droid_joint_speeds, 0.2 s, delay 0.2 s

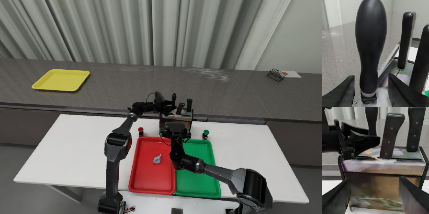R joints 64 102 -77 -82 60 107, 355 18 263, 96 2 -28, 2 -100 0, 55. L joints -8 126 -103 -92 57 101, 527 34 247, 44 -88 -18, -89 -45 0, 41. Camera -120 74 894, 69 3 -72, 6 -100 1

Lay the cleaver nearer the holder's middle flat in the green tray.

[0.00, 0.00, 0.00, 0.00, 0.00, 0.00, 0.45, -0.01, 0.00, 0.00, 0.00, -0.01, 0.00, 0.58]
